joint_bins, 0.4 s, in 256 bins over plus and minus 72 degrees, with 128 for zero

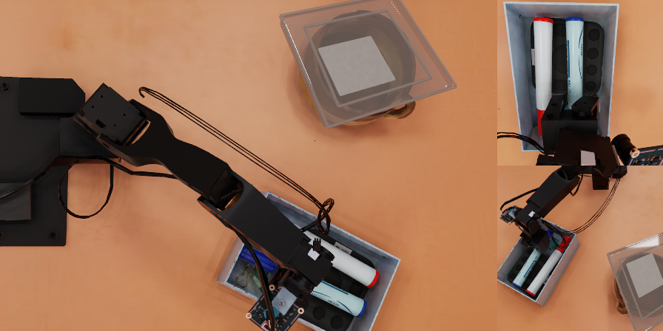R joints 131 52 -48 82 -167, 149 -138 33, 5 -5 -100, -47 -88 3, 22. Camera -23 -113 704, 21 12 -97, 98 -5 20

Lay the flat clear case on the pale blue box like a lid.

127 123 128 131 128 75
